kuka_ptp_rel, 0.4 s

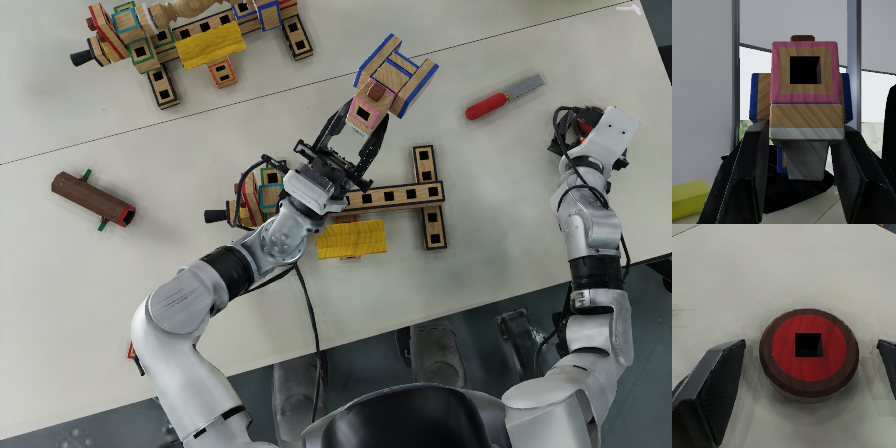R joints -21 -44 -3 23 57 21 -29, 344 -414 18, 67 -56 -49, -64 -77 0, 71. L joints -85 37 -109 11 -71 -66 26, 350 -50 262, 57 -67 48, -75 -66 -1, 31. Camera 146 32 834, 16 -4 -99, -22 -98 0

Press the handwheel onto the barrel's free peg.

R: PTP_REL {A1 -1.42, A2 0.05, A3 0.35, A4 2.10, A5 -0.40, A6 0.07, A7 0.57}
R: GRIP(29.5)
L: GRIP(0.0)
